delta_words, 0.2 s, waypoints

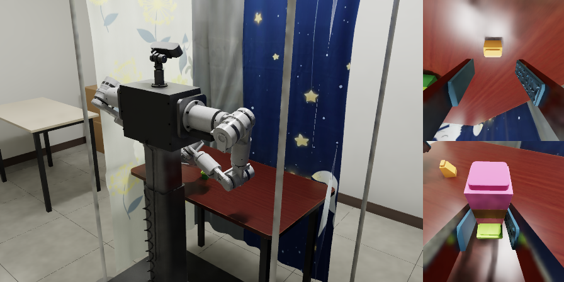R -36 827 1844, 27 57 77, 94 0 -33, 31. L -111 812 2055, 34 94 -5, 18 -2 98, 52. Camera 895, 0 34 94, 100 0 0

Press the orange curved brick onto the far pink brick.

R right 0 tipaway 0 close 31 L right 9 down 25 near 3 tipaway 0 close 1
